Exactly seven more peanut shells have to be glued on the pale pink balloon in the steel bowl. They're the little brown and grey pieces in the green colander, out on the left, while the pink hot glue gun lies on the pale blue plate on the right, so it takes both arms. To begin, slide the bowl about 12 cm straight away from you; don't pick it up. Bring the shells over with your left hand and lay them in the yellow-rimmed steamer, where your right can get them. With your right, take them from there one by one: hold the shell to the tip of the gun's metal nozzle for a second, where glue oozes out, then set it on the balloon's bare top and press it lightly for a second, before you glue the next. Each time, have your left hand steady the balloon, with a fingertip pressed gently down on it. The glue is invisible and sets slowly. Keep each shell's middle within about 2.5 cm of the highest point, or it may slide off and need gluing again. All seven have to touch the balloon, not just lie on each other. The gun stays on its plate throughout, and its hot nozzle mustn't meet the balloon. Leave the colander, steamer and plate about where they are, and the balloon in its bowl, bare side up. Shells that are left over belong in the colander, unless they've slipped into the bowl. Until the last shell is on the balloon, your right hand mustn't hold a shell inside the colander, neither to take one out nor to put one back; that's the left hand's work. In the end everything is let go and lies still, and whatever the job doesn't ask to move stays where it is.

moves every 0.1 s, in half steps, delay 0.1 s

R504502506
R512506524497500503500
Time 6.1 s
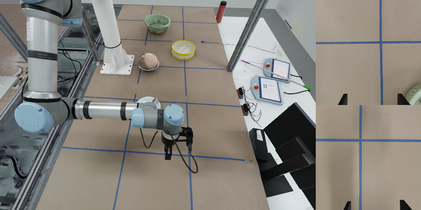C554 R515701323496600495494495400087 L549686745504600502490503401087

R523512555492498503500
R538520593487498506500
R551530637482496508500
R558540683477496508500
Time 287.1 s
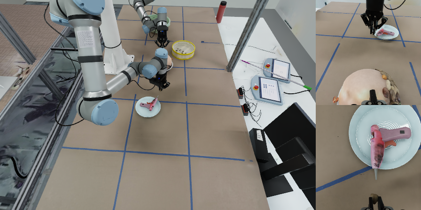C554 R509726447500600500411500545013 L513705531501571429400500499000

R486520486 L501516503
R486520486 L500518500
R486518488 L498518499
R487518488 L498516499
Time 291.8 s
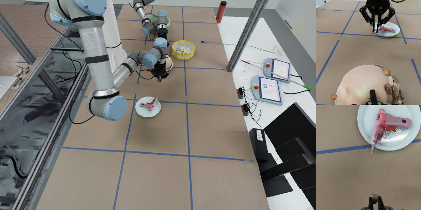C554 R508718465499600502402499517013 L513711531501571429400500499000

R513414634504452501490
R515408646504448501490
R514404652504446500490
R511424618504458500490
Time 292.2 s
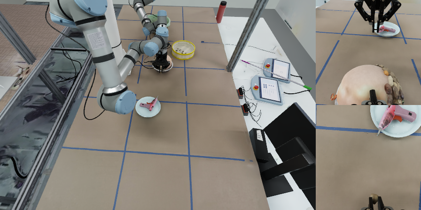C554 R510707482498600503400498495013 L513711531501571429400500499000

R511426618504458500490
R512424621504458501490
R513418634504454501490
R515410646504450501490
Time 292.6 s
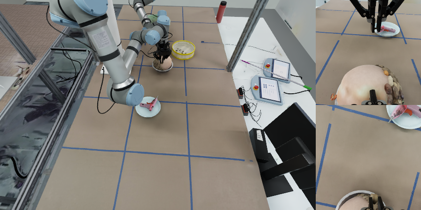C554 R511699495498600504402499480013 L513711531501571429400500499000

R516408649504448500490
R514406648504448500490
R510428614504460500490
R506450578502472501490
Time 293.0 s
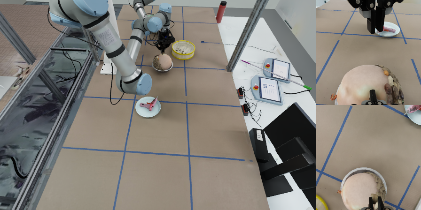C554 R513688512497600505408499460013 L513711531501571429400500499000

R503470546502484501490
R501486524502492501490
R499492513
R499496508
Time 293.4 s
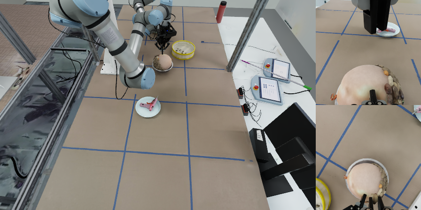C554 R514684519496600505412499452013 L513711531501571429400500499000

R500498504
hold
hold
hold
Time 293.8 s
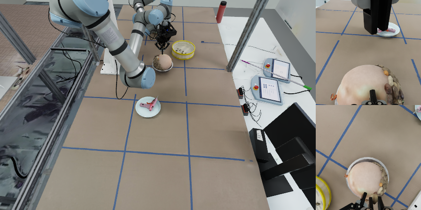C554 R514684519496600506413499452013 L513711531501571429400500499000

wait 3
R499512497
R500524496
R500536496
R500544496
R500548496
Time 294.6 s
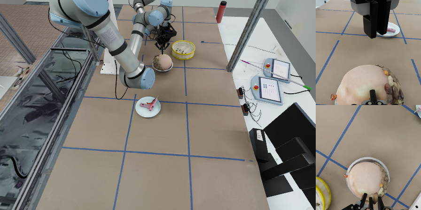C554 R514686519496600506412499452013 L513711531501571429400500499000

R500550496
R499552497
R501540498
R501540498
